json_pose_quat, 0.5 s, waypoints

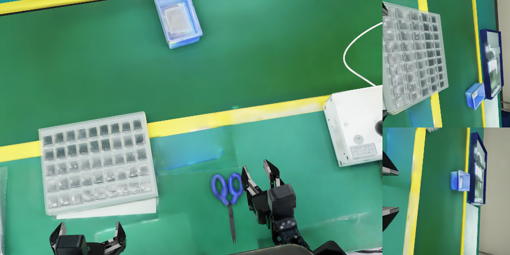R 321 -144 119, 90 10 -42, 12 -99 2, 42. L 265 227 164, 82 -12 -56, -16 -99 -2, 107. Camera 149 36 1118, 28 -5 -96, -17 -99 0
{"right": {"position": [0.321, -0.144, 0.119], "rotation": [0.025, -0.841, -0.054, -0.538], "gripper": 0.042}, "left": {"position": [0.265, 0.227, 0.164], "rotation": [0.028, 0.879, -0.076, 0.470], "gripper": 0.107}}

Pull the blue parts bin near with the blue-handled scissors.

{"right": {"position": [0.204, -0.079, 0.079], "rotation": [0.029, -0.819, -0.043, -0.572], "gripper": 0.036}}
